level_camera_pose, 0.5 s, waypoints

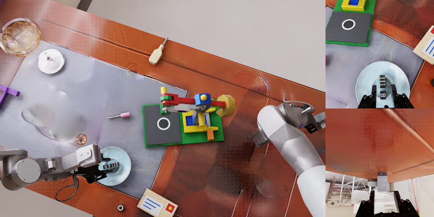R 454 1033 307, 66 71 24, -35 1 94, 36. L -162 1046 164, 68 71 15, 22 0 -98, 27. Camera 1093, 0 95 31, 100 0 0
R613758327566571524465501594036 L459761291568571515522500402027

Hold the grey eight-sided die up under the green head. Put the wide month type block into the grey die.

R618763327566571523465502594037 L464766292569571516522500402027
